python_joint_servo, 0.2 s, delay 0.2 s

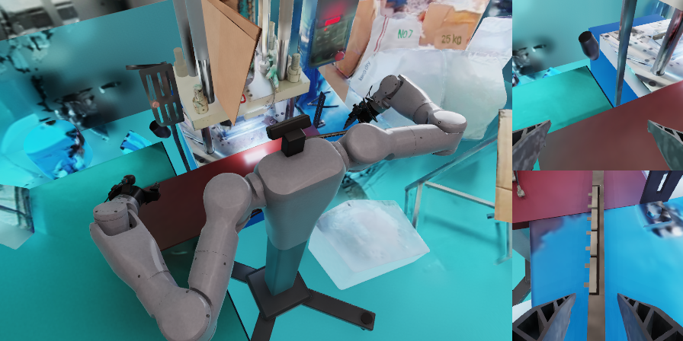R joints -160 -13 142 -87 30 -10 75, 270 -423 76, 14 56 -82, 97 -24 0, 34. L joints -2 54 4 -128 -62 25 -45, 257 395 236, 75 -32 -58, -41 -91 -2, 83. Camera -396 307 1159, 50 -24 -83, -43 -90 0
right.servo_j([-2.795, -0.233, 2.486, -1.522, 0.521, -0.178, 1.309])
right.gripper.move(0.034)
left.servo_j([-0.036, 0.942, 0.077, -2.235, -1.075, 0.430, -0.783])
left.gripper.move(0.083)

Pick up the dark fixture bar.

right.servo_j([-2.799, -0.225, 2.470, -1.514, 0.525, -0.190, 1.291])
right.gripper.move(0.018)
